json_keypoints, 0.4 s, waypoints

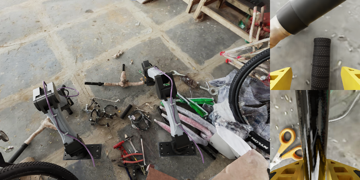R 528 -175 71, 25 -19 -95, -97 -5 -24, 22. L 356 495 58, 34 45 -83, 67 -73 -12, 60. Camera -130 -30 1123, 49 -1 -87, -3 -100 -1
{"right": {"points": [498.4, -152.1, 184.5, 548.2, -174.2, 75.6, 507.6, -176.3, 65.5]}, "left": {"points": [315.4, 441.6, 157.2, 383.0, 466.0, 53.2, 329.9, 524.4, 62.8]}}

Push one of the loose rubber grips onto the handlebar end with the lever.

{"right": {"points": [498.5, -152.1, 184.5, 537.5, -174.8, 72.9, 518.1, -175.8, 68.1]}, "left": {"points": [311.8, 441.2, 118.5, 389.3, 466.2, 21.7, 336.3, 526.3, 28.1]}}
